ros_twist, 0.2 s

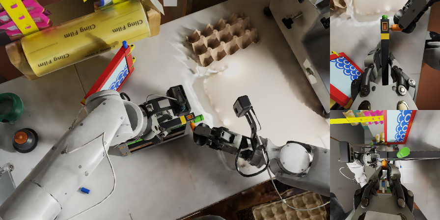R 384 -165 148, 68 74 1, -1 2 -100, 12. L 426 -91 151, -2 -49 -87, -100 5 -1, 19. Camera 200 2 1063, 28 -12 -95, -39 -92 0

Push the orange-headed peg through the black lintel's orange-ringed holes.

right_twist: {linear: {x: 0.016, y: -0.003, z: 0.000}, angular: {x: 0.00, y: 0.00, z: 0.00}}
right_gripper: {position: 0.000}
left_twist: {linear: {x: 0.000, y: 0.000, z: 0.000}, angular: {x: 0.00, y: 0.01, z: -0.01}}
left_gripper: {position: 0.005}
